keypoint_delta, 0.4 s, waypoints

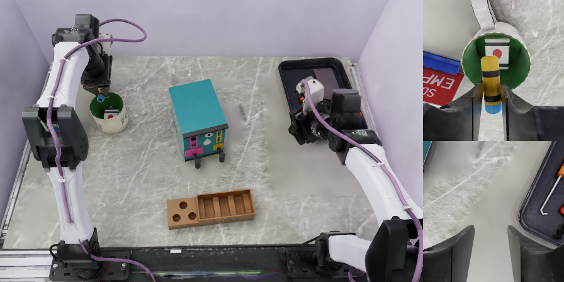R 258 797 515, -40 60 69, 83 -9 56, 42. L -304 822 642, -2 94 33, 100 1 4, 20. Camera 975, 2 87 50, 100 -3 0

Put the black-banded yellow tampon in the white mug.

R539496523473498467471511485 L500500500480500499520500501
